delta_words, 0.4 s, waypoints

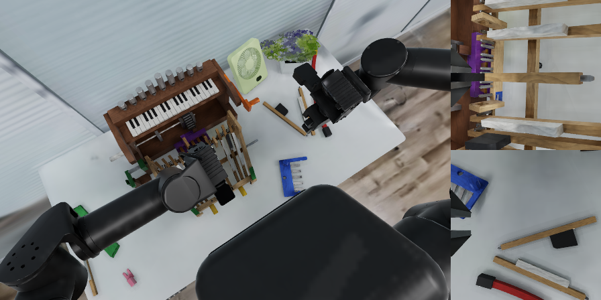R 260 695 297, 0 100 0, 86 0 51, 15. L -95 726 221, -27 87 41, -83 0 -56, 9. Camera 848, 0 95 31, 100 0 0

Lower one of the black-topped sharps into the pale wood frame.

R right 0 close 1 L down 8 tipaway 0 close 9
